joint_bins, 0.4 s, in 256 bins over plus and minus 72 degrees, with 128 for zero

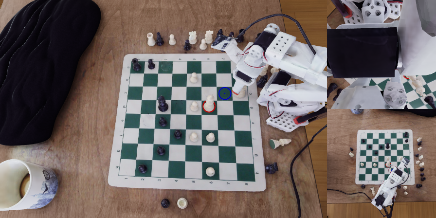R joints 39 -52 60 80 91, 79 -58 50, 1 -3 -100, 66 75 -2, 30. Camera 226 196 575, 7 -36 -93, -99 5 -9

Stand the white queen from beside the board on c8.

140 152 85 132 128 70
